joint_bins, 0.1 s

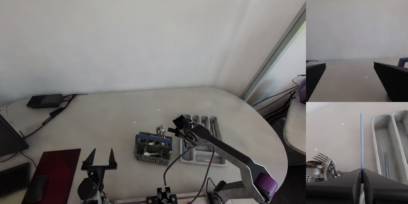R joints 35 83 66 -45 14 49, 316 -136 193, 52 4 -86, -26 -94 -20, 3. L joints 4 0 2 -1 8 0, 236 284 224, 100 -6 3, -6 -100 -2, 87. Camera -56 38 906, 66 -4 -75, -8 -100 -2

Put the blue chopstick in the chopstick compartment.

125 124 116 137 130 122 0 128 128 128 128 128 128 255
